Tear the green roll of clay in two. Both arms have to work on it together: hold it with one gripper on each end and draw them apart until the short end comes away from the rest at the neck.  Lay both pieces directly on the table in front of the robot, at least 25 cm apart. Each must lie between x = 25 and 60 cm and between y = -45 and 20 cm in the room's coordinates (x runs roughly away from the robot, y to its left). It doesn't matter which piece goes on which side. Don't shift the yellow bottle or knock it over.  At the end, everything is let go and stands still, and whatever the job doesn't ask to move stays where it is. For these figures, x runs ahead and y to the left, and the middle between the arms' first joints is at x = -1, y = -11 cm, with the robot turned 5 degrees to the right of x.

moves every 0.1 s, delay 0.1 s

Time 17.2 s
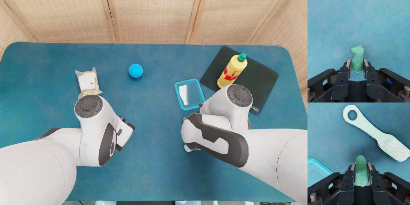C570 R546708302486599503455497411020e564563221 L467707288507600497448501415022e448557218

R502512507 L483507499498503498490
R503511507 L484508500498502498490
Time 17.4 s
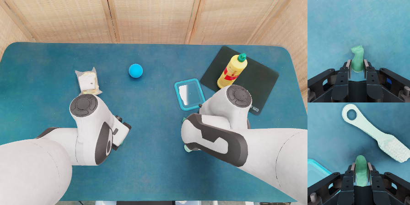C570 R546709302486599503455497411020e564564221 L464707288507600497447501415022e447557218

R503510507 L489508500498502498490
R503510507503499499490 L493510501
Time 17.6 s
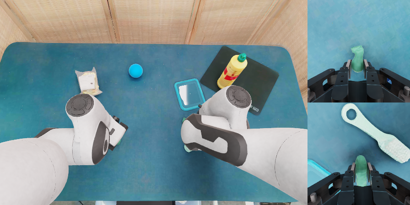C570 R546710302486599503455497411020e564564222 L461708288507600496447501415022e446557218

R503509507503499498490 L496511501
R503509507502499498490 L498513502
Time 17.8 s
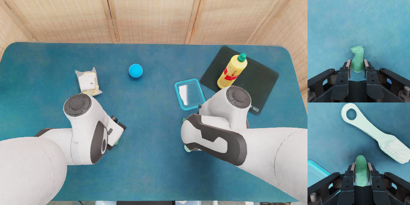C570 R546710302486599503455497411020e564565222 L460709288507600496447500415022e446557219

R503509507 L499513503
R502509507502499498490 L499512504
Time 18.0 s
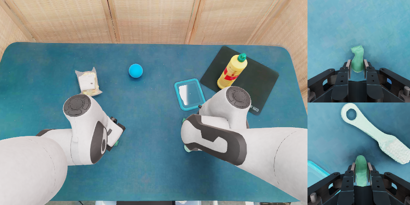C570 R546711302486599503455497411020e564565223 L459710287507600495446500416022e446558220

R502509507503499498490 L500512505
R502508507503499498490 L501510505
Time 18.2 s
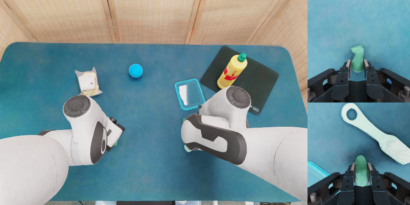C570 R546711302486599503455496411020e565565223 L459711287507600495446499416022e446558221

R502507507503499498490 L502508506
R502507506503499498490 L502506506
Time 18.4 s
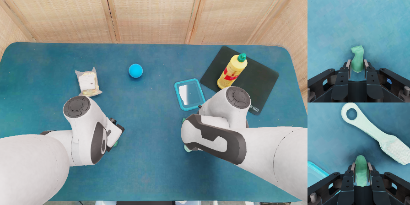C570 R546711302486599503455496411020e565565223 L459712287507600495446499416022e446558221

R502506507503499498490 L503505506
R502506506502499498490 L503504506
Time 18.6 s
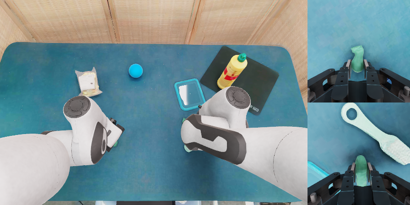C570 R546711302486599503455497411020e565565223 L459712287507600495446499416022e446559222

R502506506502500498490 L503504506
R502506506502500498490 L503504505
R502506506502500498490 L503505505
R502506506502500498490 L503505505
R502506506502499498490 L503505505
R502506506 L502505505
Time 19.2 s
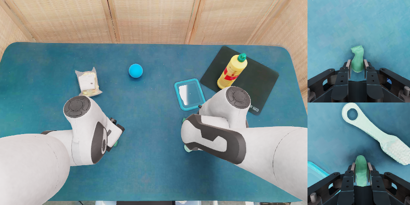C570 R546712302486599504455497411020e564566223 L459712287507600495446499416022e446559222

R501505504 L502505505
R501503503 L501504505
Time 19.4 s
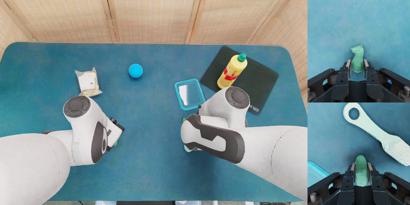C570 R546712303486599504455497411020e564566224 L459712287507600495446500416022e446559222

R501502503 L502504504
R501501503 L502503504
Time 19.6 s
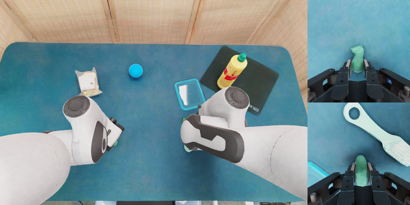C570 R546713303486599504455497411020e564566224 L459712288507600495446500416022e446559222

R501501503 L502503503
R501502502 L502503503
R501502502 L502503503
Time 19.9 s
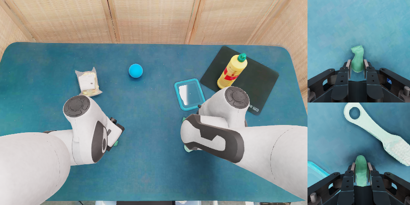C570 R546712303487599504456498410020e564566224 L459712288507600495446500416022e446559222

R501502501 L502503503
L502503503
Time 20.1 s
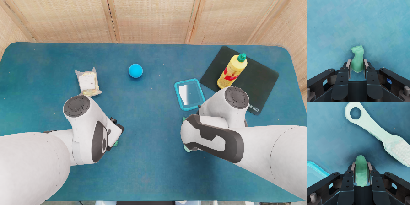C570 R546713303487599504456498410020e564566224 L459712288508600495446500416022e446559222

L501502503
L500502503
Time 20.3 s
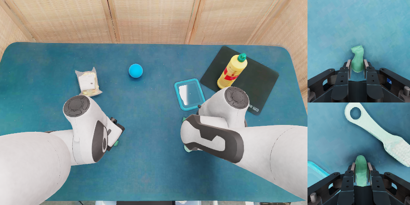C570 R546713303487599504456498410020e564566225 L459713288508600495446500416022e446559223

L500501502
hold
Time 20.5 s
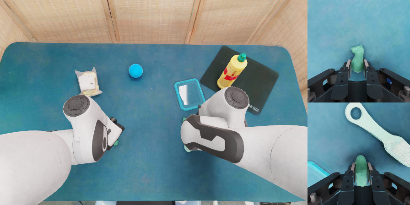C570 R546713303487599505456498410020e564566225 L459713288508599495446500416022e446560223

hold
hold
